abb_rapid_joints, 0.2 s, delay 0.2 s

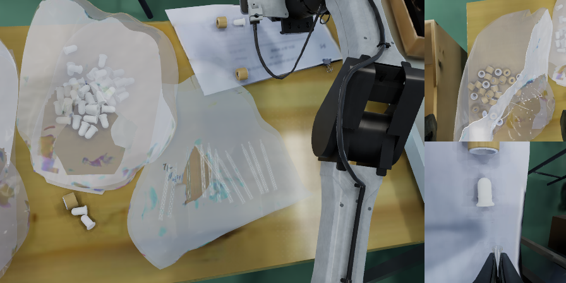R joints -8 153 143 -52 -19 -106, 616 -288 42, 47 26 -84, 85 13 52, 5. L joints 13 77 99 -83 7 11, 279 291 314, 50 0 -87, -1 -100 0, 98. Camera 9 -5 707, 44 -20 -88, -9 -98 18
T_ROB_R: MoveAbsJ [-8.4,153.5,142.6,-52.2,-19.0,-105.8], vmax, fine, tool0;
T_ROB_R: g_MoveTo 4.8;
T_ROB_L: MoveAbsJ [12.8,77.0,99.3,-83.3,6.6,11.3], vmax, fine, tool0;
T_ROB_L: g_MoveTo 98.0;

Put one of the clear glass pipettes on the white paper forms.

T_ROB_R: MoveAbsJ [-8.7,151.8,139.1,-51.0,-19.1,-106.3], vmax, fine, tool0;
T_ROB_R: g_MoveTo 0.1;
T_ROB_L: g_MoveTo 98.2;
